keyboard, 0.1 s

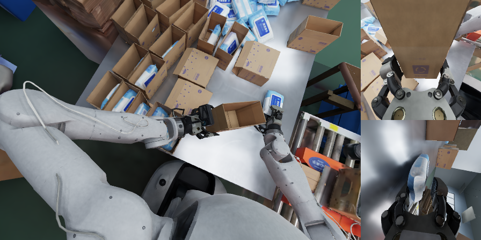R 479 811 208, 30 43 85, 15 -90 41, 53. L 141 641 121, 91 33 23, 23 6 -97, 98. Camera 858, 1 98 19, 100 -1 0

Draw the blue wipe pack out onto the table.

R> z5 L> d1 r1 w1 x10
